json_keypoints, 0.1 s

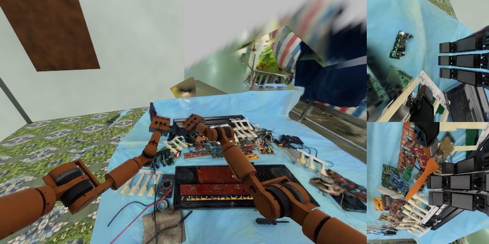R 759 -86 69, -19 -49 -85, -87 48 -8, 13, tips -138 -57 126, -143 -99 116, -84 -96 111, -64 -122 100. L 813 127 47, -9 6 -99, 72 69 -2, 49, tips -133 61 128, -145 117 126, -119 142 126, -94 166 116. Base. Camera 79 0 609, 86 0 -50, 0 -100 -1
{"right": {"points": [782.2, -27.5, 171.5, 773.6, -93.9, 70.5, 745.0, -78.1, 67.9], "thumb": [-137.7, -56.8, 126.1], "index": [-142.8, -99.0, 116.3], "middle": [-83.8, -96.1, 111.1], "ring": [-63.6, -121.5, 99.6]}, "left": {"points": [824.0, 119.3, 166.2, 838.0, 150.9, 46.2, 788.0, 103.1, 47.7], "thumb": [-132.8, 60.5, 128.1], "index": [-145.3, 116.8, 126.2], "middle": [-118.5, 141.5, 125.8], "ring": [-93.7, 166.3, 116.1]}, "base": [0.0, 0.0, 0.000]}

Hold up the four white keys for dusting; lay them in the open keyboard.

{"right": {"points": [782.5, -27.5, 172.1, 772.8, -92.7, 70.7, 746.1, -78.0, 68.4], "thumb": [-137.8, -57.5, 125.3], "index": [-142.9, -99.1, 116.8], "middle": [-83.7, -95.9, 111.0], "ring": [-63.4, -121.3, 99.5]}, "left": {"points": [822.5, 118.6, 164.7, 837.3, 151.2, 45.2, 787.8, 103.8, 45.8], "thumb": [-132.4, 60.7, 128.1], "index": [-144.7, 116.2, 126.1], "middle": [-118.7, 141.7, 125.8], "ring": [-93.0, 165.6, 116.1]}, "base": [-0.1, -0.1, 0.000]}
